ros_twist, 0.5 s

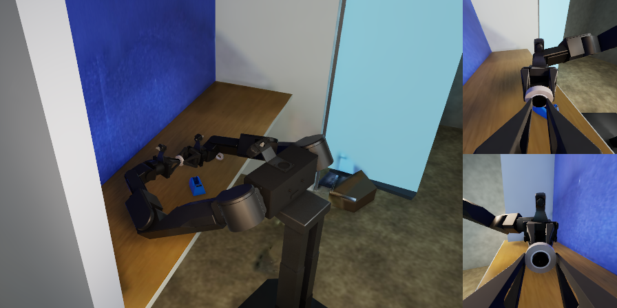R 652 -19 182, -1 97 25, 100 0 1, 47. L 652 8 187, -1 -98 -20, -100 1 -1, 22. Base. Camera -513 926 1230, 56 -61 -56, -74 -68 0

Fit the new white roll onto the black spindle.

right_twist: {linear: {x: 0.000, y: -0.001, z: 0.004}, angular: {x: 0.01, y: -0.01, z: -0.01}}
right_gripper: {position: 0.003}
left_twist: {linear: {x: -0.001, y: -0.006, z: -0.010}, angular: {x: -0.24, y: -0.01, z: 0.00}}
left_gripper: {position: 0.000}
cmd_vel: {linear: {x: 0.000, y: 0.000}, angular: {z: 0.000}}
